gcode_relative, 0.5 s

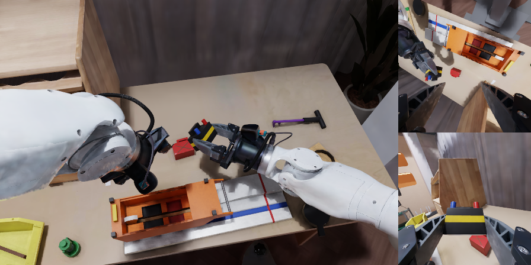R 494 -81 169, 55 84 -3, 79 -53 -30, 62. L 395 57 253, 30 -19 -93, -40 87 -31, 71. Camera 88 -12 817, 54 -8 -84, -14 -99 0

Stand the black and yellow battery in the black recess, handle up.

T1 G91 G1 X-32.6 Y37.7 Z29.9 A8.4 B-6.7 C8.1 S21.3
T2 G91 G1 X11.4 Y-12.8 Z24.8 A-2.0 B-3.3 C-14.7 S71.8
